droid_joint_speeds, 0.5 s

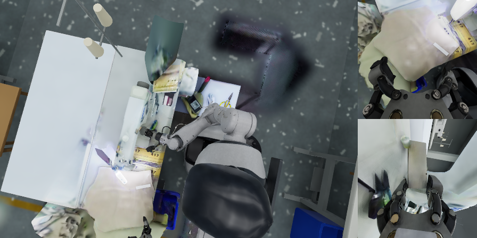R joints -71 -75 35 -84 -154 0 58, 477 -89 63, 96 -12 -26, 27 6 96, 48. L joints 103 -69 -137 -112 33 -48 -67, 347 455 196, 74 -29 -60, -36 -93 1, 121. Camera 245 -157 1221, 1 -6 -100, -97 -24 0

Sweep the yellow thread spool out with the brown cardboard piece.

[0.06, 0.46, -0.05, -0.20, 0.15, 0.04, -0.70, 0.97, 0.00, 0.00, 0.00, 0.00, 0.00, 0.00, 0.00, 0.00]
